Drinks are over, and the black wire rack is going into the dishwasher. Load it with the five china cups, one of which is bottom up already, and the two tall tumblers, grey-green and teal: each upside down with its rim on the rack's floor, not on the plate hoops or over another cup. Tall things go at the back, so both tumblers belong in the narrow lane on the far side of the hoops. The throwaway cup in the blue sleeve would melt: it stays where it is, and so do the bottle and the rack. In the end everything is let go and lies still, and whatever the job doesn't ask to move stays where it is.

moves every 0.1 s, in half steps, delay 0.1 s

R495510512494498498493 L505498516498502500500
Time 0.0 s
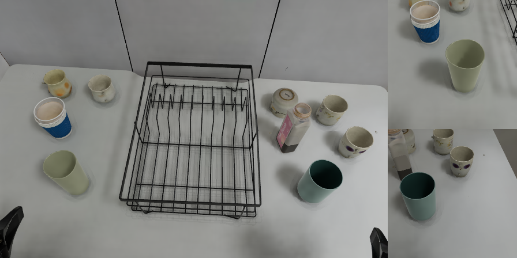C557 R581607274519551584598497480100 L424608287506554584599505490100

R490518523488494499493 L512498529496504500500
R483534543480488498500 L522496555494508500500
R480544558474484496500 L530494574492512501500
R486538551478486496500 L527494568494510498500
R490538551480484498500 L527494572494510498500
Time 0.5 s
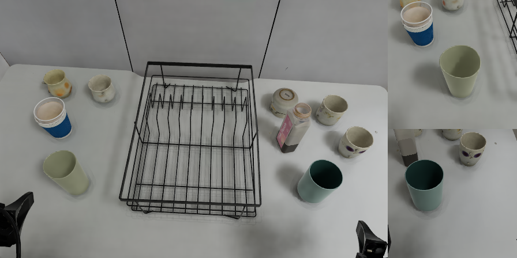C557 R578614281514562577599493488093 L427609296509559580599506484100

R494542553478482498500 L530492576494510496500
R498544554476482498500 L530490580494512496500
R504548554476480498500 L534484584496512496500
R508548552476478500500 L537484588498514498500
R510548549478478502500 L532486586498510498500
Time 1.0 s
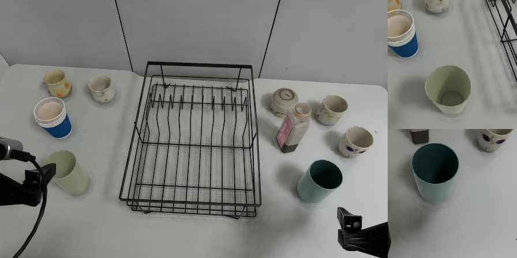C557 R577623290506575565600492501093 L433609311515565574597505476100

R510546549480476503500 L534486586498510498500
R514548547480476501500 L537488588496510496500
R517544545480478501500 L534490586496510496500
R511530543488480503500 L532490578498510496500
R507518540496484502500 L529492566500508498500
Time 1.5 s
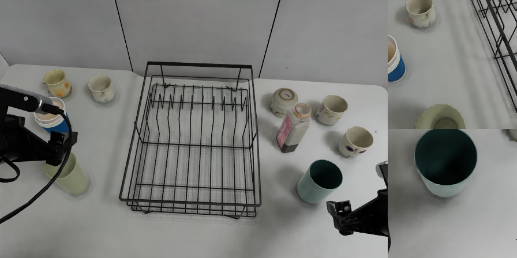C557 R578634298493585552598497519093 L439610326521570569595503469100

R503510534500488504500 L524492556500506498500
R500506530500490504500 L520492547
R502504526500494502500 L517492539500504498500
R503502520 L514492527
R501502518502498500500 L512492523
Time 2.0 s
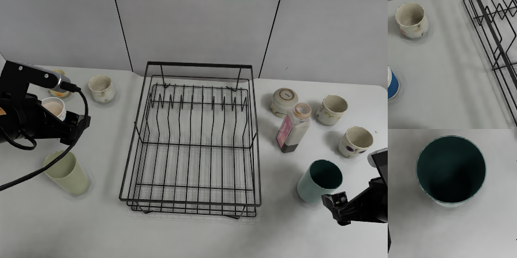C557 R578636303487585551597500525093 L442610334523572566594503465100

R498502520504496502500 L512492523
R496502522506496504500 L512492525502502496500
R494502523506496504500 L512492525
R494504523504496502500 L510492525
R495506516 L508492523
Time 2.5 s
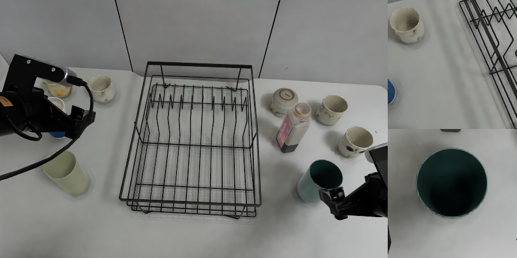C557 R576636306485583553596501527093 L444611337524572565593502463100

R499506512 L505492518
R501504508 L505492514
R500502506 L505492512
R500500504 L505492510
R502502504 L505490510
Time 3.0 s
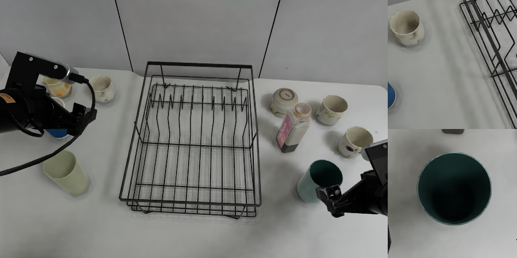C557 R576637307484584552596501528093 L444611338524572565593502463100

R502500504 L505490510
L503492508
R502498504 L502496506
hold
hold
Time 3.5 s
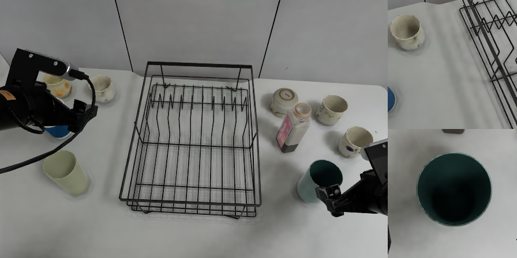C557 R576637307484584552596501528093 L444610339525571566593502463100

hold
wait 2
R497516510
R494532521
R490552533
R487568537500500502500
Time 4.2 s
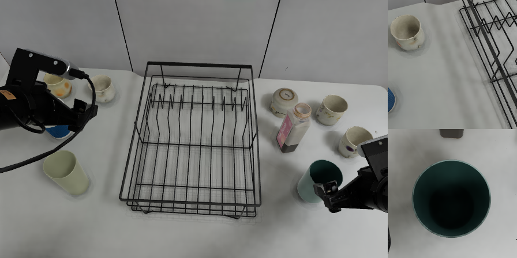C557 R576640310484583553596501528093 L444610339525571566593502464100

R490554525
R491546519
R491542517
R491538511 L508502501494500496493
R492532507 L518502503489498491493
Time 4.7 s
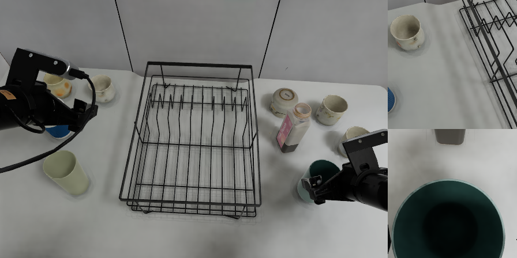C557 R574649317483583554596501528093 L445610340525571566593501464099

R492520499 L534504503481496481500
R494514494 L548508500472494476500
R493508490 L560508500464492473500
R493508488 L566508499460490469500
R493506488 L568508499460490469500
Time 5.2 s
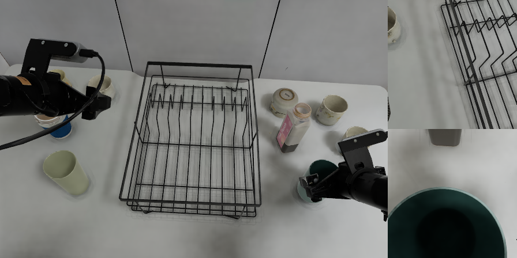C557 R575652319485583554596500527093 L454610342533576555593481470094

R493508488 L568508497460490469500
R493504490498500502464 L570508497458490469500
R494502494500500502464 L570506497458490469500
R496500498500500502478 L572504497458490469500
R498500498500500500487 L572504497458490469500
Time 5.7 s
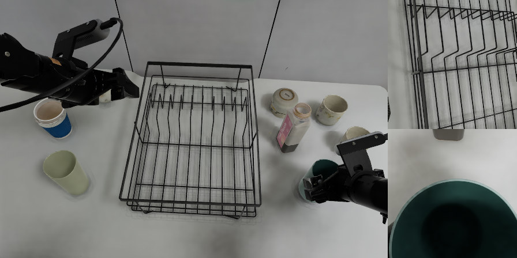C557 R574653318484583553596501527070 L468611344547580538588454487094

R498500498500500500487 L572502497458492469500
R498500498500500500487 L572500495458492469500
R498492500 L572500495460492469500
R498486498 L574498494460492471500
R500470500 L574496496458492471500
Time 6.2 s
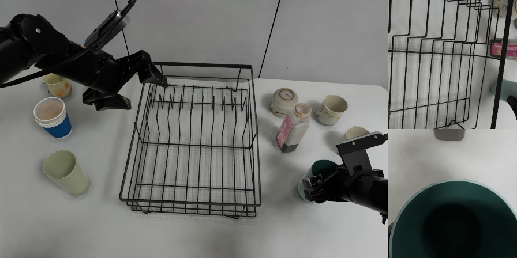C557 R574653317484584553596501527070 L483612346561576521576436510094

R500454502 L574494496458492471500
R497438512505504514490 L572494497458492469500
R494426521508510527490 L572494497458492469500
R488420531509514539490 L572492497458494469500
R489416535509518543490 L574490496458494469500
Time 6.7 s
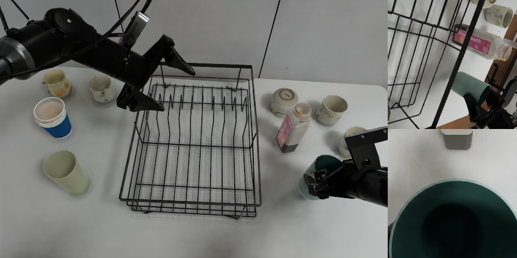C557 R572643318476581554596512524070 L498612349575566508560428536094

R487414541509520545490 L574488496458494469500
R487412543510522547490 L574488496460494469500
R487410543512520547490 L572488497460494471500
R487410543512520549490 L570486499460496469500
R487410545510520549490 L570486499458496469500
